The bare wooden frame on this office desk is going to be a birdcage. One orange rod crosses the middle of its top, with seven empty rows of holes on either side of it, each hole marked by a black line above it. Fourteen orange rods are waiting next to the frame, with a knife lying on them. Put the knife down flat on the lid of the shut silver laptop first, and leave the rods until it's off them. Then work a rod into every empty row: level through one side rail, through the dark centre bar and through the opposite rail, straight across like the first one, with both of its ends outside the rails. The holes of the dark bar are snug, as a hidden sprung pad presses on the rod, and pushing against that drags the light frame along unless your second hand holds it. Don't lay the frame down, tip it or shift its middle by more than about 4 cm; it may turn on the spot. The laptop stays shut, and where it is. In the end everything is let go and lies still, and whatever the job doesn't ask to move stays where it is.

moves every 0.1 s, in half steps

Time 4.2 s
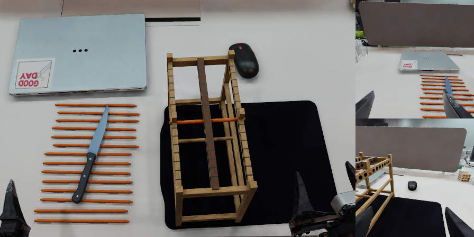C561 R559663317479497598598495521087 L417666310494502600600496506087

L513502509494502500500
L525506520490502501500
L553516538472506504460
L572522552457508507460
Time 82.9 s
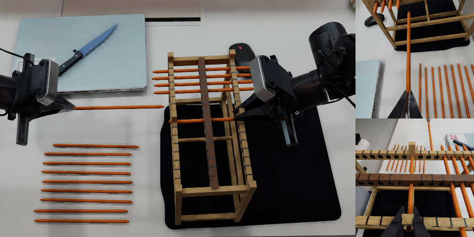C561 R523660342414551493492500600012 L447668348578560515507516402005

L514474501505500488496
L512472501505500488496
L510472501505500488496
L508472501505500488496
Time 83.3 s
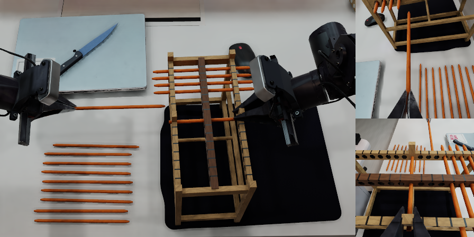C561 R523660342414551493492500600012 L448668348578560516507516402005

L510472501505502488496
L510472501505502490496
L508476501503500490496
L504486498502500494496
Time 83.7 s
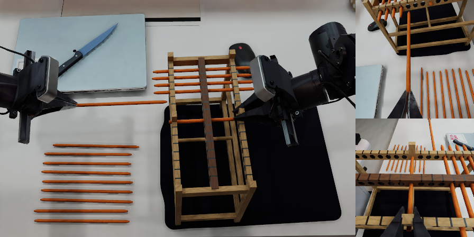C561 R523660342414551493492500600012 L449665348581557516508518402005

L502492500
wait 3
L502498500
L504496500
L504496500
L504498500
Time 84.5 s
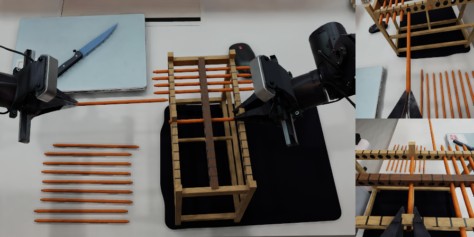C561 R523660342414551493492500600012 L449664348581556517508518402005

L506498500
L506498500
L506498500
L506500500
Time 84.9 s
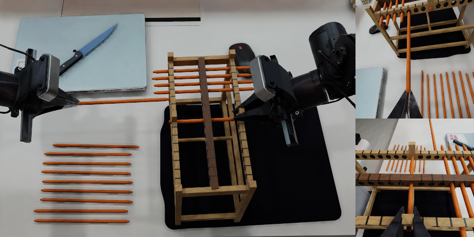C561 R523660342414551493492500600012 L450664348581556517508518402005

L506500498
L506500498
L506500498
L506502500
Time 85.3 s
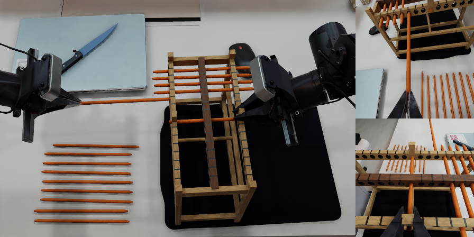C561 R523660342414551493492500600012 L451664348581556517508518402005

L504502500
hold
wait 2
L514502499
L526502500
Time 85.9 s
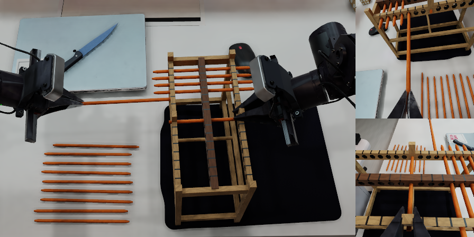C561 R523660342414551493492500600012 L453664348581556517508518402005

L542500503
L550500506500500504496
L548500506
L542502503
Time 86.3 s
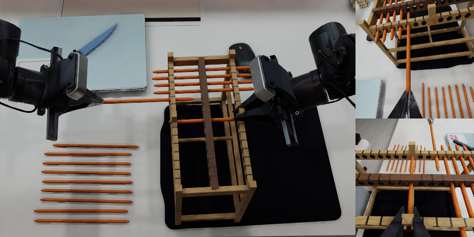C561 R523660342414551493492500600012 L462664349581556516507518402005

L538502503
L538504505
L542504505
L546502506
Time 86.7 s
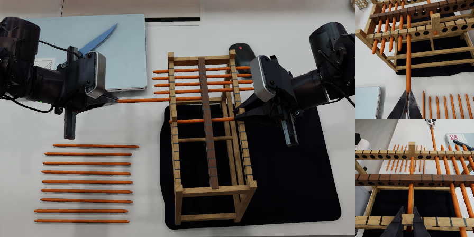C561 R523660342414551493492500600012 L469664349581557516507518402005

L556502504
L558502504
L558502506
L558502506
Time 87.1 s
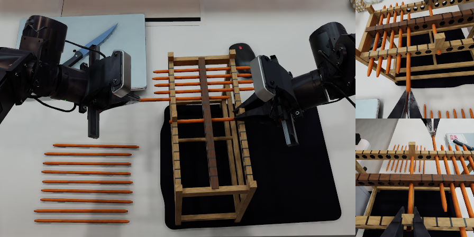C561 R523660342414551493492500600012 L479663350580557516507518402005

L560504507
L562506507
L552502506
L540500505
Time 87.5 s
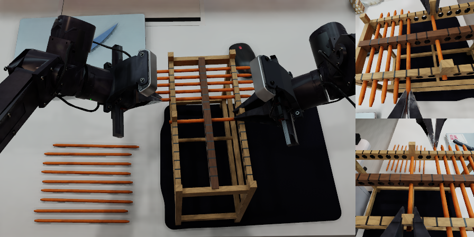C561 R523660342414551493492500600012 L488664351580558516508517402005

L522500504
L512500503
L508500503
L508500503
L508500503
L508500503
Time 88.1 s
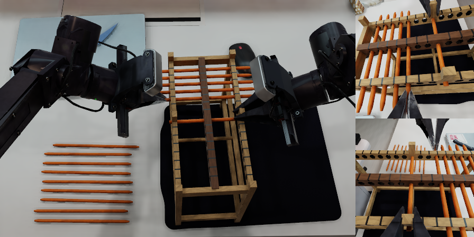C561 R523660342414551493492500600012 L490664351580558516508517402005

L506500502
hold
hold
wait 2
L500500502500500500514
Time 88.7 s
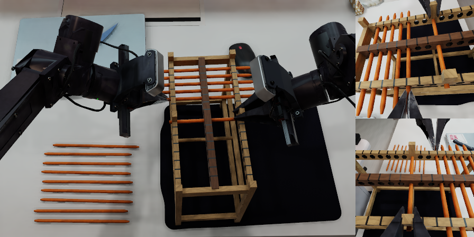C561 R523660342414551493492500600012 L491664351580558516507518402006

L500500502500500500507
hold
L494500502
L494500502
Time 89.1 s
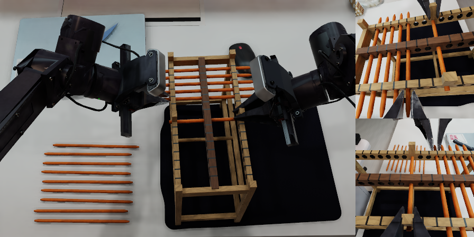C561 R523660342414551493492500600012 L491664351580558516507518402012

L496500500
hold
L482500499
L468500496
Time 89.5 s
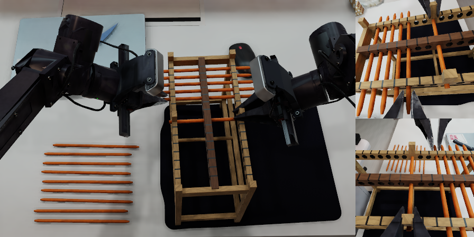C561 R523660342414551493492500600012 L490664351580558516507517402012

L438510493
L416516492498500500500
L394536492492504499508
L382554491486506499507
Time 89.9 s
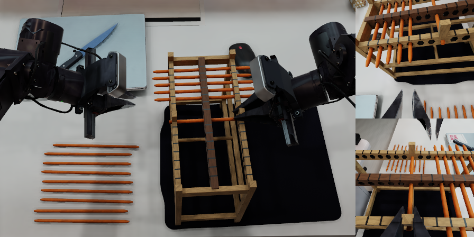C561 R523660342414551493492500600012 L472668351580557515508514401016

L381572487482510501500
L385578485480510500500
L391578485482512499500
L393578484484512497500
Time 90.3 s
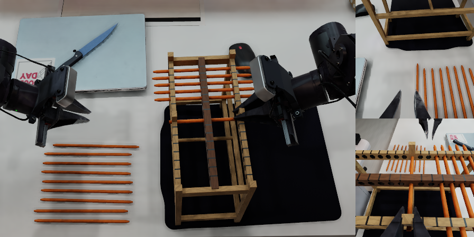C561 R523660342414551493492500600012 L449683351581559505504503400018

L399580484488510497500
L401582484492506497500
L423576486496506500500
L441568487
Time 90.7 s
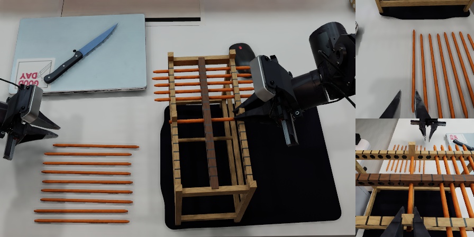C561 R523660342414551493492500600012 L431698350582557502503499400018

L469548490
L485536489
L495518492
L499510492
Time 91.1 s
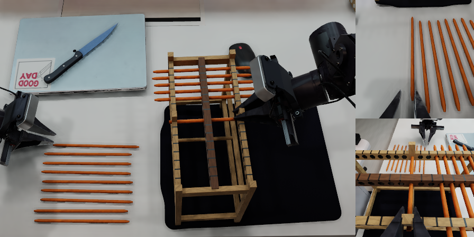C561 R523660342414551493492500600012 L429703350582557501501500400018

L501504492
L501504492
L501504492
L501504492
L501502492
L501502492
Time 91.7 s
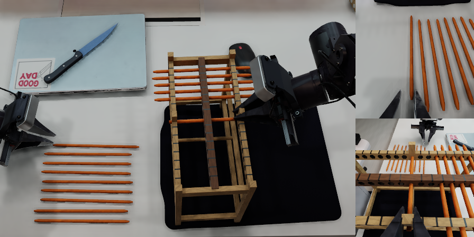C561 R523660342414551493492500600012 L428704349582558500501499400018

L500502494
hold
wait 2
L506506500500500500496
L512514501
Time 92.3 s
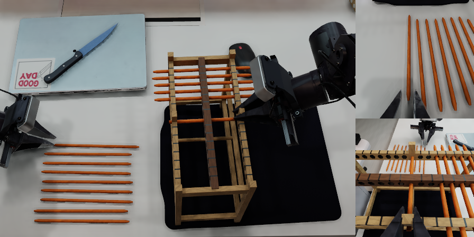C561 R523660342414551493492500600012 L429705348582558499500498400016

L518524503
L520530506
L514528505
L506524504
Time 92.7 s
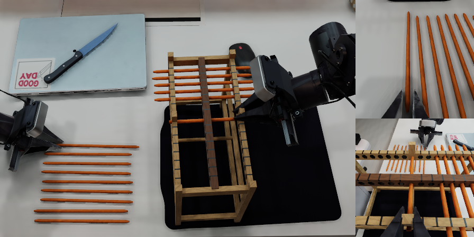C561 R523660342414551493492500600012 L432709348582557499500499400015

L500516504
L498516502
L496516502500500506485
L496516502500500506485
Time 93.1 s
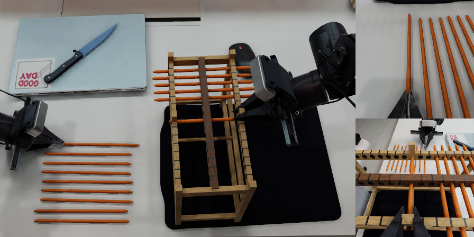C561 R523660342414551493492500600012 L432709349583556501502500400005

L496516498498502506500
L496516498500502506500
L496516498500502506500
L496500496500502506496
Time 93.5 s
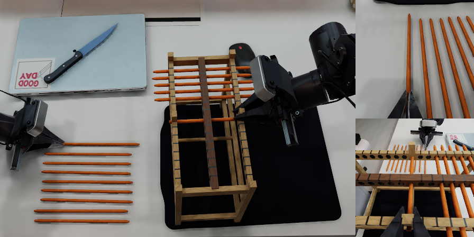C561 R523660342414551493492500600012 L433709349583555501502499400005

L496484496500502506496
L494444494504500506496
L494404494508498503496
L499362492516494497496
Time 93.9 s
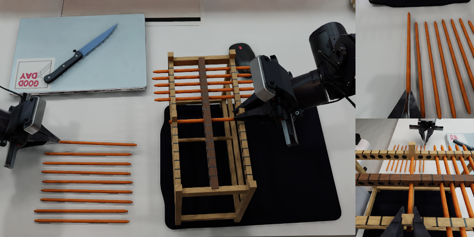C561 R523660342414551493492500600012 L431700347580560501500502400005

L503346488523490492496
L509342485523490490496
L515346483523490488496
L531370484515492487496
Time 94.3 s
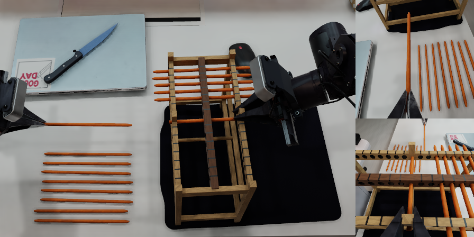C561 R523660342414551493492500600012 L432676345579560513504515401005

L543390487511494487496
L554432496505496488496
L564456501503498488496
L566474507503498488496
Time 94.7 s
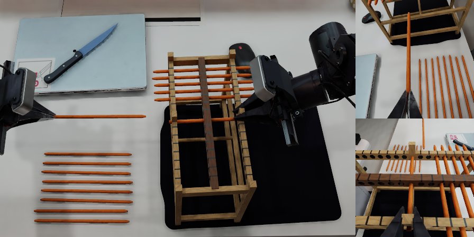C561 R523660342414551493492500600012 L440668343579560514505516401005

L563474509505496488496
L550472508505496488496
L536472507505498488496
L524474504505498490496
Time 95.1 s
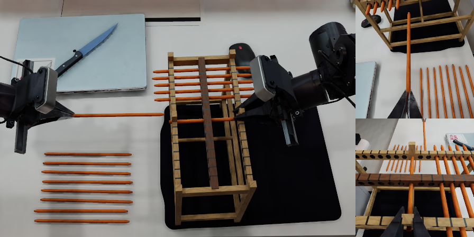C561 R523660342414551493492500600012 L448668344579560515506516401005

L518474503505500490496
L514472501505500490496
L510474501505500490496
L508474501505500490496
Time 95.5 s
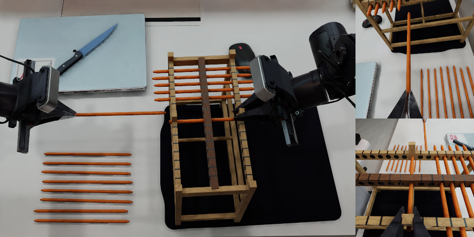C561 R523660342414551493492500600012 L448668344579560515507516402005

L508474501505502490496
L508474501505502490496
L508478501503500492496
L506486498502500494496
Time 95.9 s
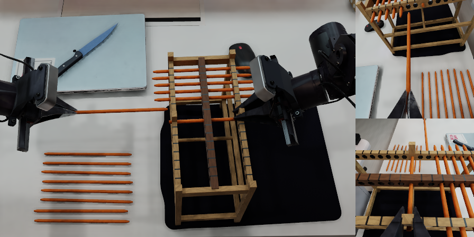C561 R523660342414551493492500600012 L449665344581557516507517402005

L502492500
hold
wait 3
L502500500
L504500500
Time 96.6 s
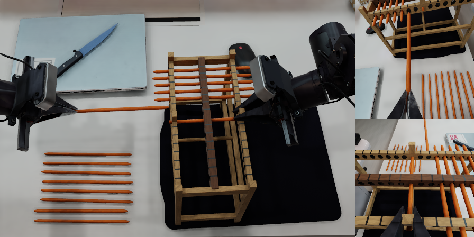C561 R523660342414551493492500600012 L450664344581556516507518402005

L504500500
L504500500
L506500498
L506500498
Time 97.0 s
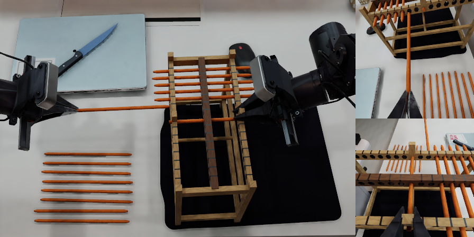C561 R523660342414551493492500600012 L450664345581556516508518402005

L506500498
L506500498
L506498498
L506498498
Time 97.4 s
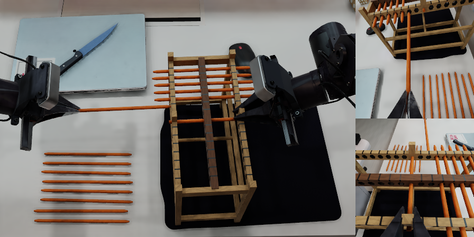C561 R523660342414551493492500600012 L451664345581556516508518402005

L506500498
L506500498
L504500498
hold
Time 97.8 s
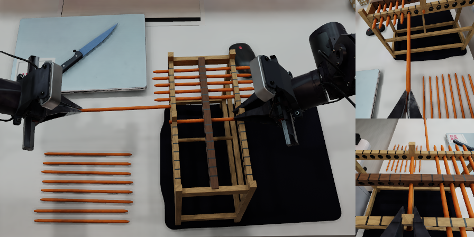C561 R523660342414551493492500600012 L452664345582556516508518402005

hold
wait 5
L512500501
L526500502
L542498503
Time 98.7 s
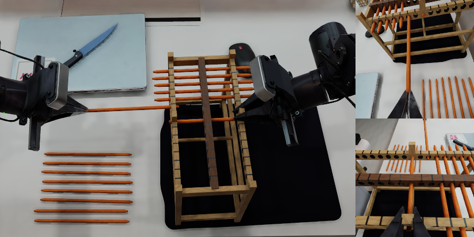C561 R523660342414551493492500600012 L455664344582555516507518402005

L548498504
L546500506
L542500505
L540502505
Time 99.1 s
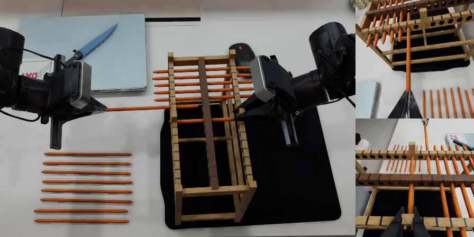C561 R523660342414551493492500600012 L464664345582556516507518402005

L538502505
L542500505
L546500506
L554500506
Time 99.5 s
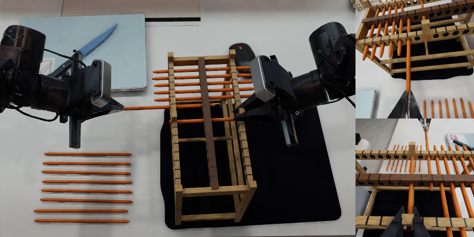C561 R523660342414551493492500600012 L472664346581556516507518402005

L558500506
L558502506
L560502507
L560502507
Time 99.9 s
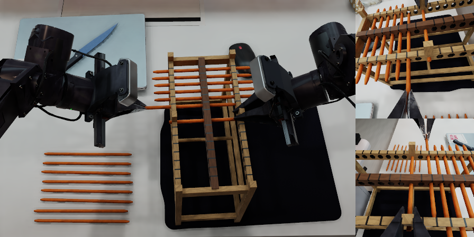C561 R523660342414551493492500600012 L482664346581557517508518402005

L560502509
L550498508
L538500507
L522500504
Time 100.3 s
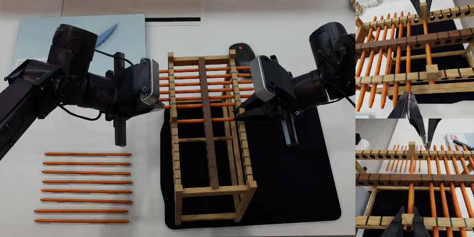C561 R523660342414551493492500600012 L490664347581557516508517402005

L512500505
L506500504
L506500504
L506500504
L506500504
L504500502
